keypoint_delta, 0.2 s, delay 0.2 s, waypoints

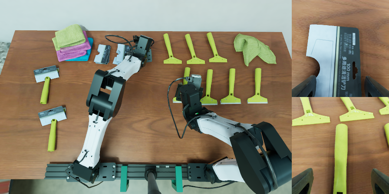R 208 710 313, 16 55 82, 98 -2 -18, 65. L -8 772 529, 6 75 66, 99 -12 4, 52. Camera 794, 1 94 34, 100 -1 0

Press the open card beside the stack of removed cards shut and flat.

R499499500497502501505503499 L506458509510504490502508493
